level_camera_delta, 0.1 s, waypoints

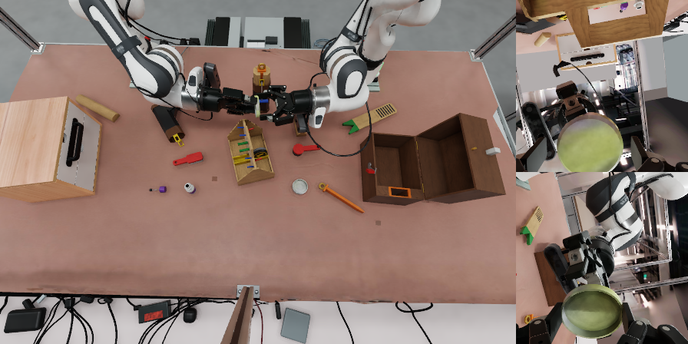R -9 621 438, 99 5 -13, 2 -98 -21, 68. L -2 624 437, -99 -1 -13, 13 -14 -98, 89. Camera 936, 0 95 32, 100 0 0

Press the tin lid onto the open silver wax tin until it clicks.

R500500500499500500461 L501500499500499500442
